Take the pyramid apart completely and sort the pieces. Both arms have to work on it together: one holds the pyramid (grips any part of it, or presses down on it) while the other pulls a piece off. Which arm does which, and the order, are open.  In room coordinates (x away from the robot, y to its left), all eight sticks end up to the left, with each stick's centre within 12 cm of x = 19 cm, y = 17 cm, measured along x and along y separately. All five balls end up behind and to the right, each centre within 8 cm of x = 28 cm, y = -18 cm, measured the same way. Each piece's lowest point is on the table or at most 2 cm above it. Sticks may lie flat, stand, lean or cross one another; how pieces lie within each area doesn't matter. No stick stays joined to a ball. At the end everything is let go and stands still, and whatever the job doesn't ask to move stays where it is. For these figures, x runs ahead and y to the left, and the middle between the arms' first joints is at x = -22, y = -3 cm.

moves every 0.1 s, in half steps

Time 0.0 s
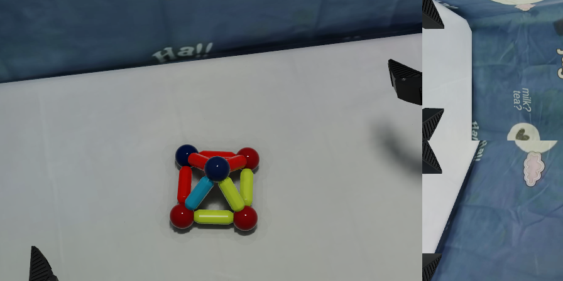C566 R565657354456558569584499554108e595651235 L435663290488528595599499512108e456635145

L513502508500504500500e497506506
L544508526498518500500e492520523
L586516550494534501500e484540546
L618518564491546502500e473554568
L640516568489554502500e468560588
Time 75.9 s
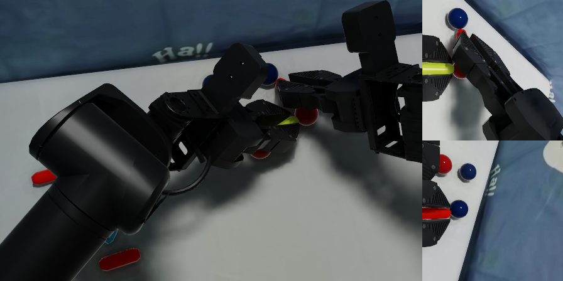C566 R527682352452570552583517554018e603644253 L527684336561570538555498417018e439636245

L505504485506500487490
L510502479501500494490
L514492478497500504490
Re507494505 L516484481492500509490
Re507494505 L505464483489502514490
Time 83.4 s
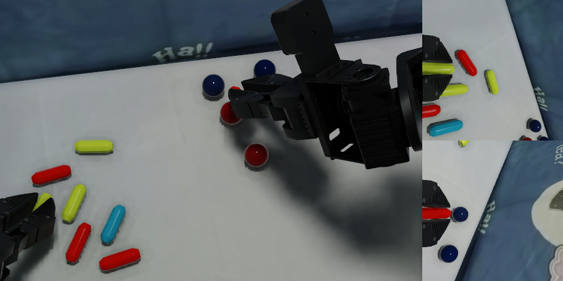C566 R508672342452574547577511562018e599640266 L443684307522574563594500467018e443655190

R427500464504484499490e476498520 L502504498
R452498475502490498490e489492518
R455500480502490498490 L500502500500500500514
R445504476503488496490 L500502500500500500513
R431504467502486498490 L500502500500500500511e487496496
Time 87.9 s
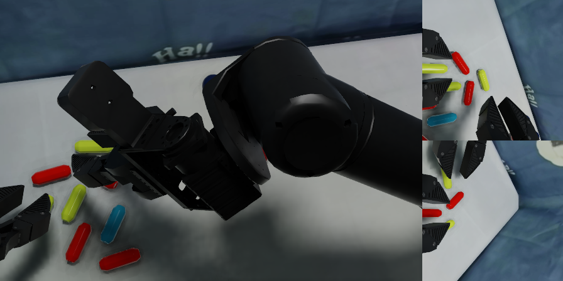C566 R461664318441574533549500587029e574630285 L442674305522574563594500467029e439654193

hold
hold
hold
hold
hold
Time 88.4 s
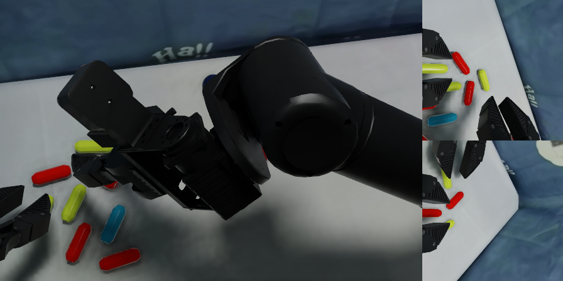C566 R461664318441574533549500587029e574630285 L442675305522574563594500467029e439654193

hold
hold
hold
hold
hold
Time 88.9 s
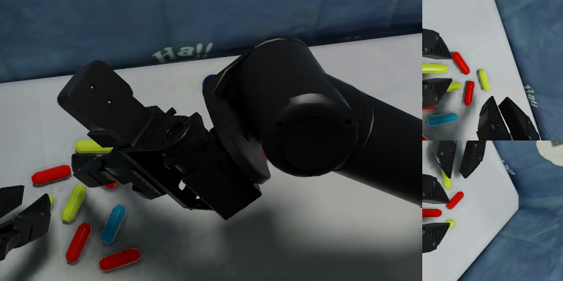C566 R461664318441574533549500587029e574630285 L442675305522574563594500467029e439654193

done
